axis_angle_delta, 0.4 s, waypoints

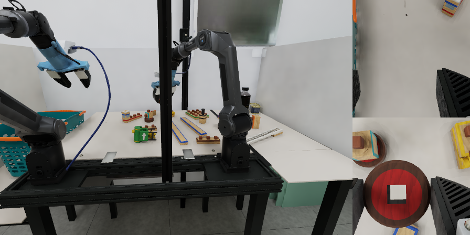R 418 -57 128, 35 26 -90, 58 -81 -1, 51. L 218 272 235, 66 -7 -75, -9 -100 1, 59. Camera -494 -54 318, 95 -8 -31, -9 -100 0

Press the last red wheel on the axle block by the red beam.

right position: -0.8 3.4 -1.4; rotation: -0.17 0.13 0.98 4.0; gripper: 1.1
left position: 0.0 0.0 0.0; gripper: 6.0
